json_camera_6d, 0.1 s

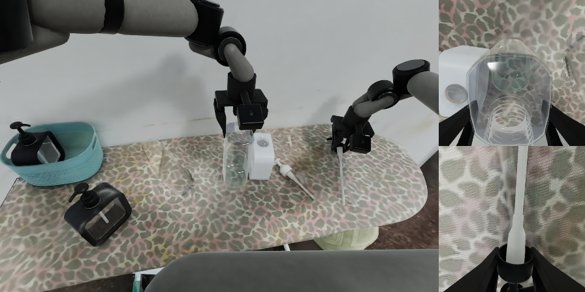R 368 6 666, -6 75 66, -97 -20 14, 30. L 44 -34 507, 0 79 61, -99 7 -9, 61. Base. Camera 509, 0 -70 -72
{"right": {"position": [0.368, 0.006, 0.666], "rotation": [-0.234, 0.637, -0.734, -0.971, -0.196, 0.139], "gripper": 0.030}, "left": {"position": [0.044, -0.034, 0.507], "rotation": [0.113, 0.611, -0.783, -0.994, 0.068, -0.090], "gripper": 0.061}, "base": [0.000, 0.000, 0.000]}

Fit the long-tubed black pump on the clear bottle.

{"right": {"position": [0.365, 0.001, 0.659], "rotation": [-0.233, 0.635, -0.736, -0.971, -0.196, 0.138], "gripper": 0.000}, "left": {"position": [0.038, -0.033, 0.506], "rotation": [0.123, 0.606, -0.786, -0.992, 0.073, -0.099], "gripper": 0.050}, "base": [0.000, 0.000, 0.000]}
